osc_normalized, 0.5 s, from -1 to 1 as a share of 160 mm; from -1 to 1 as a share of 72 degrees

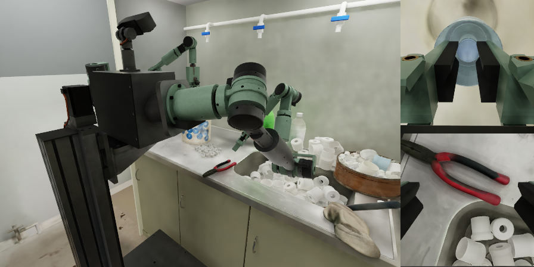R 360 -203 267, -16 49 -86, 96 29 -1, 72. L 542 241 439, 0 0 -100, -99 13 0, 15. Camera -429 -632 658, 72 60 -34, 64 -77 0

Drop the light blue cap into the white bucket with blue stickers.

[0.000, 0.000, 0.000, 0.000, 0.000, 0.000, -0.91, 0.001, -0.002, 0.407, -0.005, 0.004, 0.000, -0.18]
